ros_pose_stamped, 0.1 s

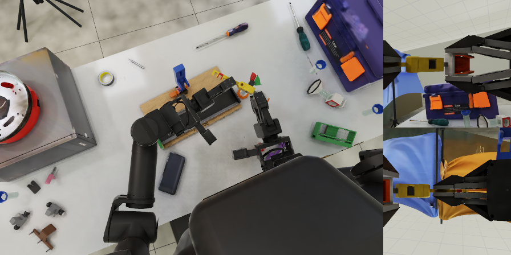R 286 -215 252, 99 -6 15, -14 7 99, 34. L 359 -154 259, 20 -97 10, 15 -7 -99, 6. Camera 158 49 893, 18 -7 -98, -36 -93 0
right_pose: {position: {x: 0.2862, y: -0.2153, z: 0.2525}, orientation: {x: 0.461, y: 0.463, z: 0.502, w: 0.567}}
right_gripper: {position: 0.0337}
left_pose: {position: {x: 0.3593, y: -0.1536, z: 0.2590}, orientation: {x: -0.024, y: 0.671, z: -0.731, w: 0.125}}
left_gripper: {position: 0.0061}

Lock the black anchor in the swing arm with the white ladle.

right_pose: {position: {x: 0.2882, y: -0.2132, z: 0.2518}, orientation: {x: 0.459, y: 0.464, z: 0.503, w: 0.567}}
right_gripper: {position: 0.0000}
left_pose: {position: {x: 0.3593, y: -0.1536, z: 0.2594}, orientation: {x: -0.024, y: 0.670, z: -0.731, w: 0.124}}
left_gripper: {position: 0.0000}
